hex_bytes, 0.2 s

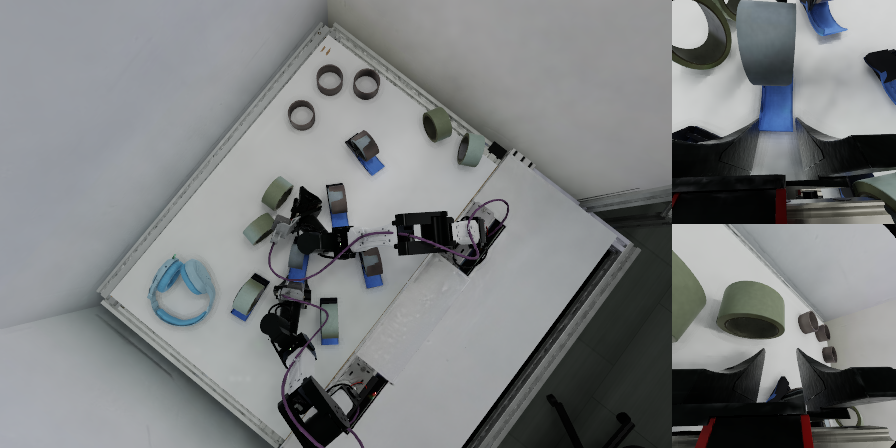R -104 1104 161, -60 26 75, 39 -73 56, 50. L -112 1161 -89, 11 40 91, 99 0 -12, 54. Camera 1184, 1 100 7, 100 -1 0

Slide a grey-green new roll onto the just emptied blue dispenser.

7FE8038057F87F67F7755800800800800800800AD5
